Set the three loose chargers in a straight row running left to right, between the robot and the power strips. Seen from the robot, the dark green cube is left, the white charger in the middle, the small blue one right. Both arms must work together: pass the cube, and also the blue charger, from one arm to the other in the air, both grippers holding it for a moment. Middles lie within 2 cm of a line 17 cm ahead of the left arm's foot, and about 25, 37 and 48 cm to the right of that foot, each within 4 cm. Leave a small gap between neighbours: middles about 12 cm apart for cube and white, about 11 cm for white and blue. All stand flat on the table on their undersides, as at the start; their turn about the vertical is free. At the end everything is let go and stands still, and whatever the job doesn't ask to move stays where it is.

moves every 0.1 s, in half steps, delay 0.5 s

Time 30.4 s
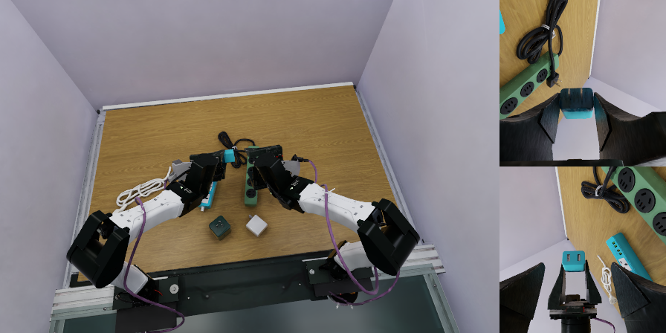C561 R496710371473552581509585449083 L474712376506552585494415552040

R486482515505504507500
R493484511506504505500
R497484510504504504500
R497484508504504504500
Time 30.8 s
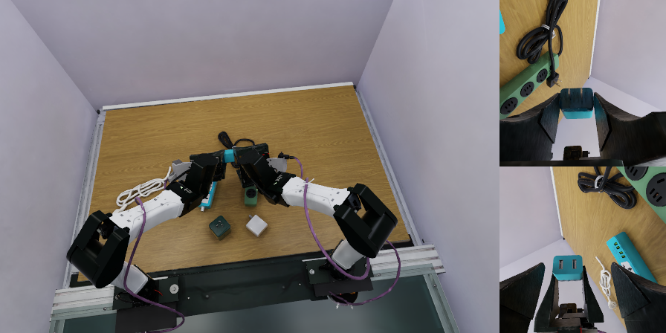C561 R486714375473552581511585449083 L474712376506552585494415552040

R497486508
R499488508
R499488506504502502460
R500492504502500500460
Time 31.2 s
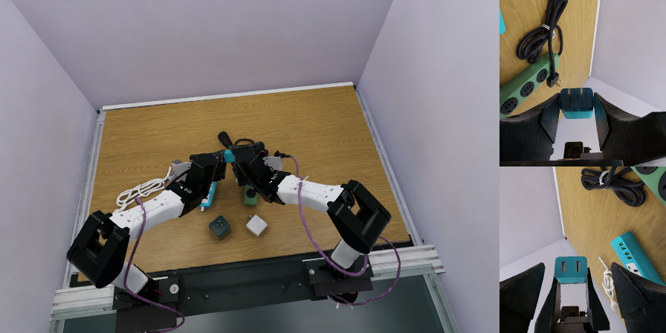C561 R484714376472551581510586450083 L474712376506552585494415552040

R500496502502500500460
R500498502500500500460
R500496502500500500461
R500496502500500500462
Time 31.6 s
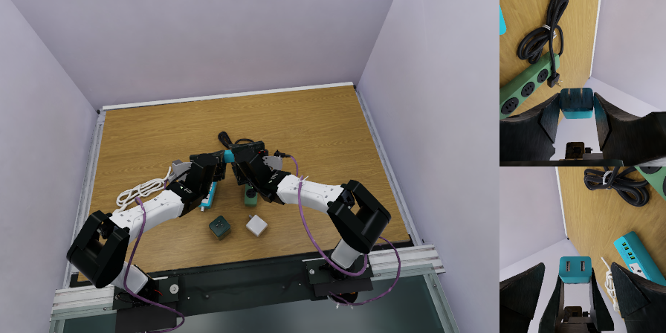C561 R484713377473550582508586450077 L474712376506552585494415552040

R500498502500500500462
R500498502500500500462
hold
hold
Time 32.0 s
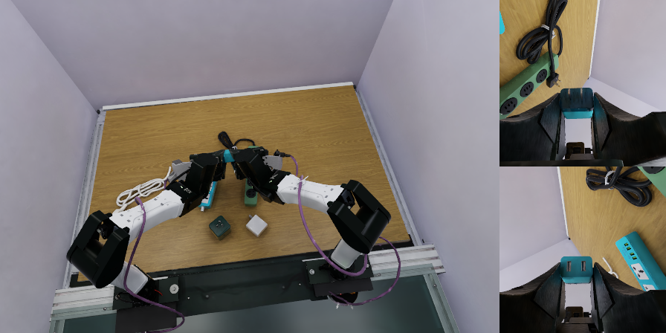C561 R484712377473550582508587451040 L474712376506552585493415552040

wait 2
L500502498498502502536
L500502498498502502536
L500502498498502502534
R502504498
R502508496
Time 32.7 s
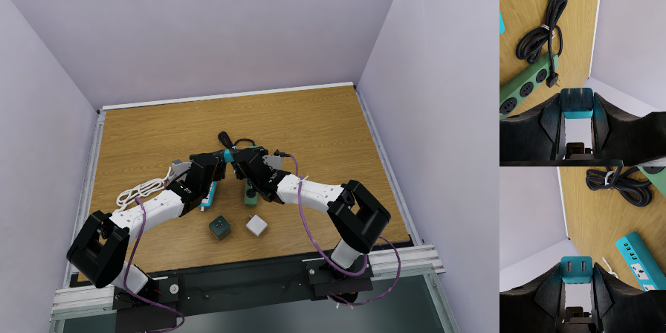C561 R484712377473550582508586450040 L474712376506552585493415552040

R502508496
R502508496 L498496502
R521512488494494495490 L481492492
R540518480489486491490 L464488480
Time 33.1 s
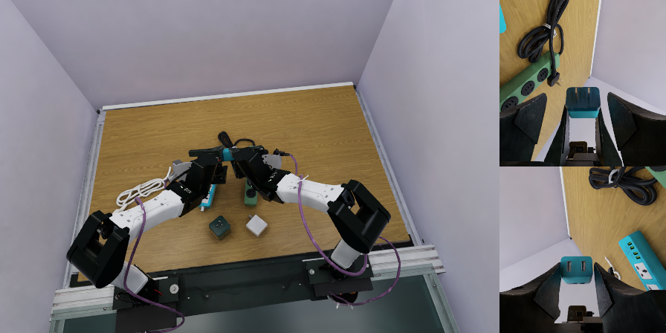C561 R483711377473549583508587451040 L474712376507552585494415553074

R567534455474468479490 L435484453
R592542433461452470490 L411494428
R601554404448432460490 L399512411
R602574378437418451490 L406518405494500503500
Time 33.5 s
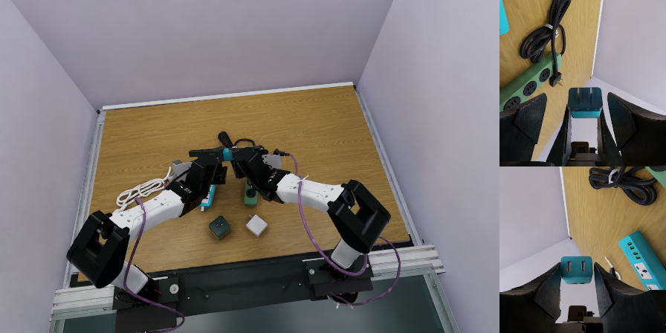C561 R483711377473549583508587451040 L474713376506553584495416553074

R600598356426406444490 L428528422491500505500
R599600344420400443490 L446536438489500507500
R599582342419398447490 L470544465489500507500
R604578340417398449490 L480552480487500509500
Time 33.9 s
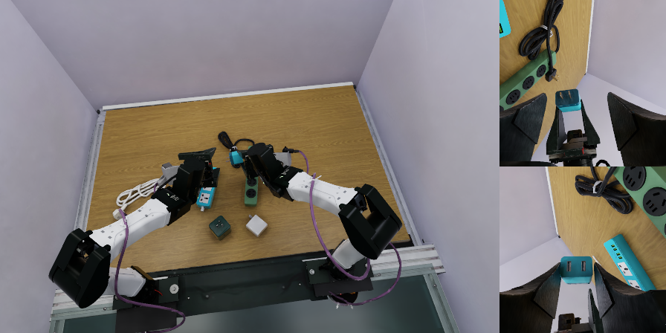C561 R493713376469558575518581445040 L467706369508549587492414550074

R608578339417402451490 L487552489487500507500
R607574343419408453490 L489544493489500507500
R593566365431426465490 L490542495489500505500
R576560389444440474490 L488540495491498505500
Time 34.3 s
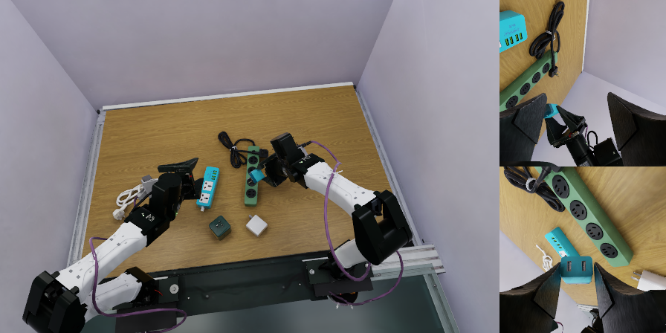C561 R509724364467584543556554437040 L456702358508547588491412547074

R552548423461462486490 L490536495492498503500
R538544442473476491490 L496526498494500503500
R529532451479486494490 L498512500
R524522460485492494490 L500504502
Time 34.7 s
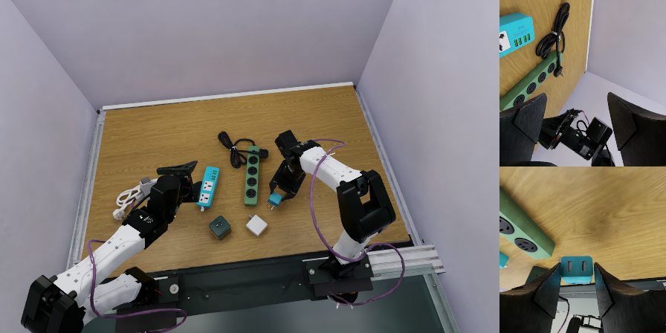C561 R523739345485599495590512458040 L455704357509549587493413549074

R520510468486496497490
R518506468486498497490
R518504464484498496490
R520502462485498494490
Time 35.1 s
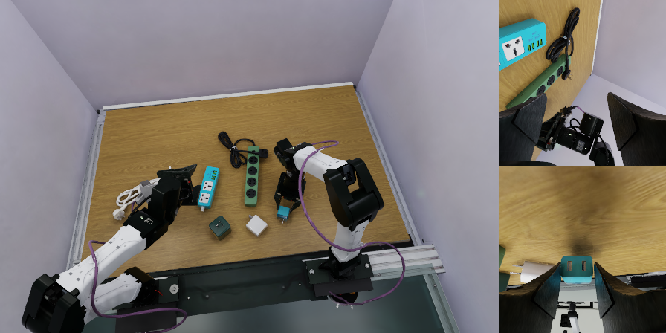C561 R527746340491598483596504471040 L454708356507552585494415552074

R520502462483498494490
R520502462483498494490
R518500464485498494490
R515498469486498497490
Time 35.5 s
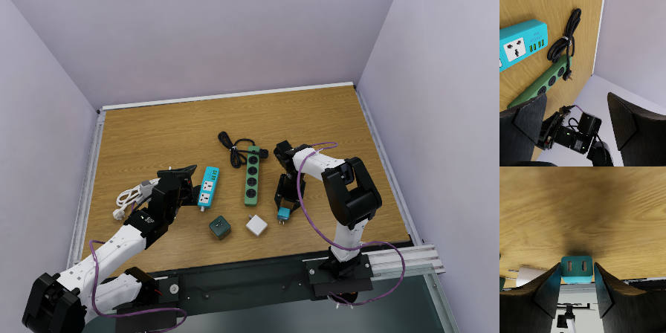C561 R527748340490598484596505472040 L454708356507552585494415553074

R508496479490500499490
R503496488
R500498496
hold
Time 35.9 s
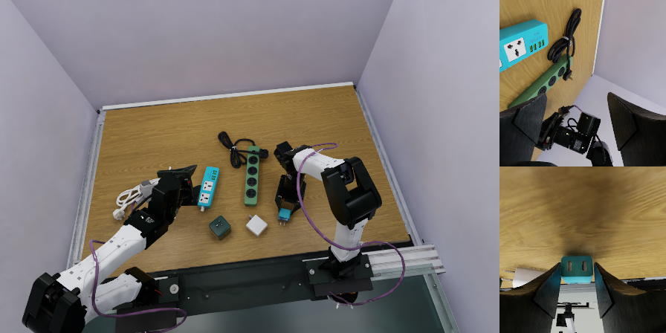C561 R528748339491598482596503473040 L454709356507552585494415553074

hold
hold
hold
hold
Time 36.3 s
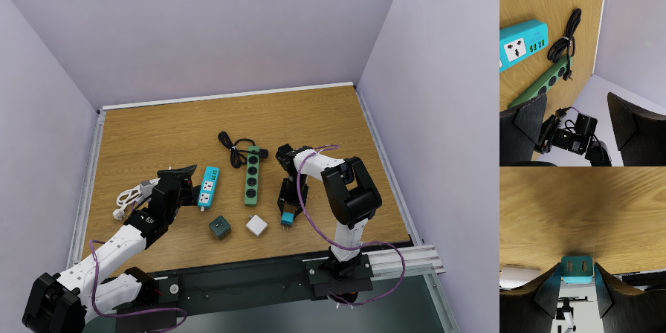C561 R530748336494597477596500473040 L454709356507552585494415553074

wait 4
R500500500500500500532
R500500500500500500532
R500500500500500500530
hold
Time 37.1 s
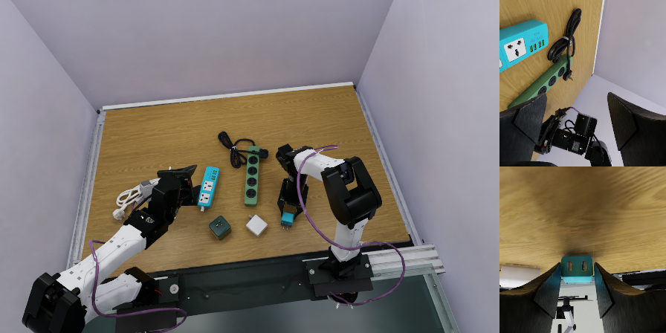C561 R530748335493597476596500473039 L454709356507552585494415553074

R500480500
R500460500
R500426500
R497394506
R506376517506500503500
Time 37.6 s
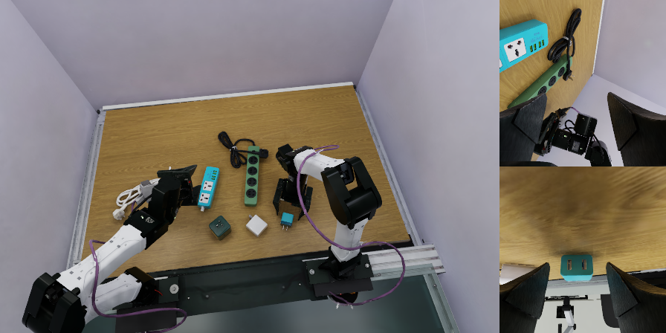C561 R530748335493597476596501473070 L454709356507552585494415553074

R520376518
R542402517
R557426516
R559452514500496496500
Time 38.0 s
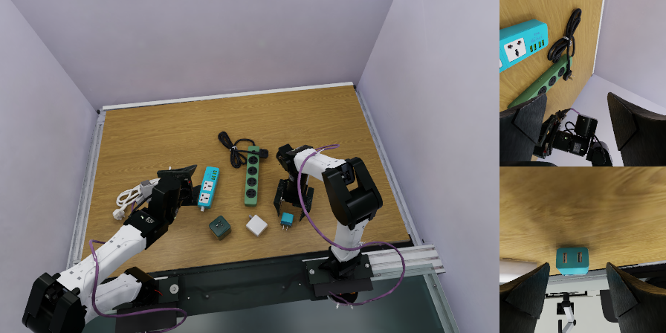C561 R531744334494596474596499473070 L454709356507552585494415553074

R553468514502494496500
R535478512504492496500
R519480510506492497500
R509482511508492497500
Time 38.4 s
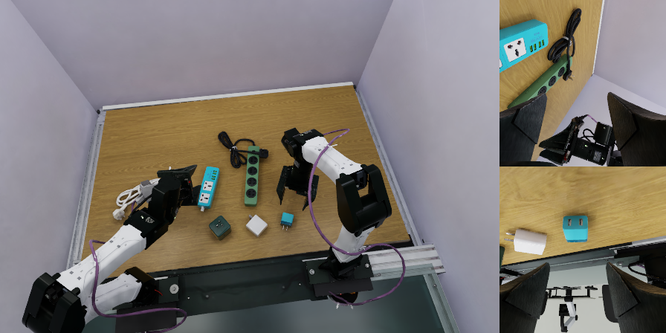C561 R533729338491597477596502471070 L454709356507552585494415553074

R507484511508494497500
R507484513508494497500
R505484513508496497500
R505486511508496497500
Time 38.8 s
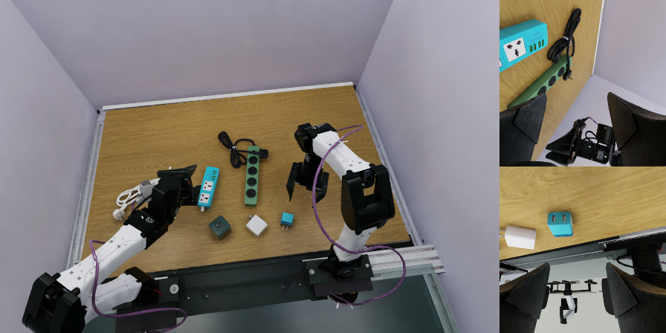C561 R540727339491596474595501470070 L454708356507552585494415553074

R503490506506498499500
R502494500
hold
hold
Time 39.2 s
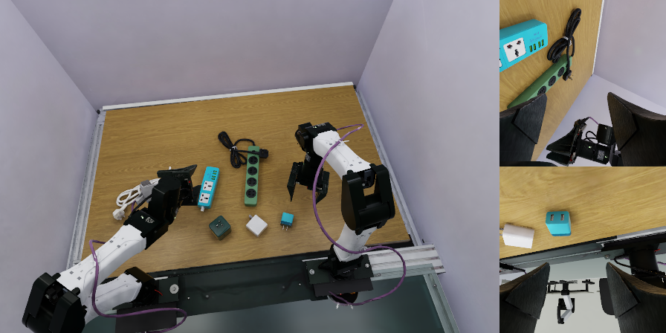C561 R540726340491596474596501472070 L454708356507552585494415553074

hold
hold
hold
hold
